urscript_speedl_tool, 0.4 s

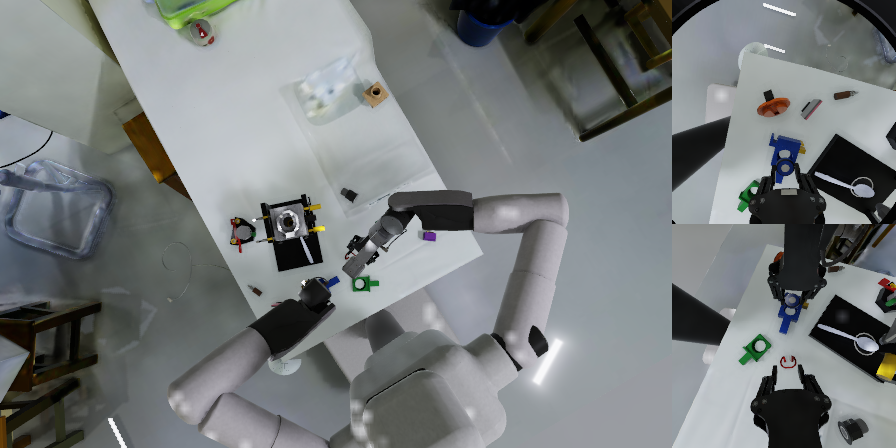R 51 1247 -25, -35 86 -38, -74 0 68, 37. L -62 1257 -127, 1 100 0, -71 1 71, 35. Camera 1318, -1 100 5, 100 1 0

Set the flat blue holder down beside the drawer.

speedl(in_tool([-0.008, 0.001, 0.005, 0.02, -0.02, -0.02]), a=5) # right
rq_move(119) # right
speedl(in_tool([-0.006, -0.005, 0.007, 0.00, 0.00, 0.02]), a=5) # left
rq_move(255) # left
